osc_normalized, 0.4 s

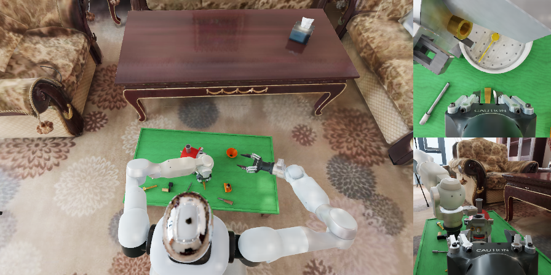R 473 -208 479, 31 91 -26, 95 -32 0, 68. L 417 -11 215, -1 0 -100, 26 -97 0, 26. Camera -85 -34 1651, 51 2 -86, 8 -100 2

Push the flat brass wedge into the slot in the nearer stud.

[0.000, 0.000, 0.000, 0.000, 0.000, 0.000, -0.38, -0.001, -0.005, -0.019, 0.013, -0.012, -0.015, 0.71]
